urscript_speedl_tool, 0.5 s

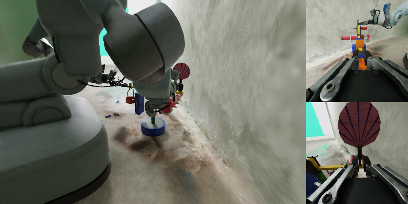R 147 228 850, 44 14 89, 89 -1 -45, 11. L -163 281 1011, 88 17 -44, -44 0 -90, 12. Camera 558, 0 36 93, 100 0 0

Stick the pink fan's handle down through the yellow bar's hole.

speedl(in_tool([-0.023, -0.001, 0.003, 0.02, 0.01, -0.02]), a=5) # right
rq_move(255) # right
speedl(in_tool([0.000, -0.001, 0.000, 0.00, 0.00, 0.00]), a=5) # left
rq_move(255) # left
